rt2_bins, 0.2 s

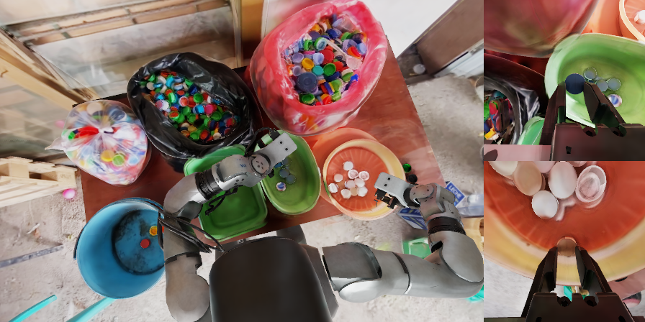R 53 -426 24, 6 6 -100, 66 -75 -1, 23. L 264 -112 107, 31 -52 -79, -92 -39 -11, 23. Camera 160 7 724, 16 -4 -99, -25 -97 0

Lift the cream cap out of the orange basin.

0 128 128 135 134 127 125 204 106 111 102 128 126 116 213
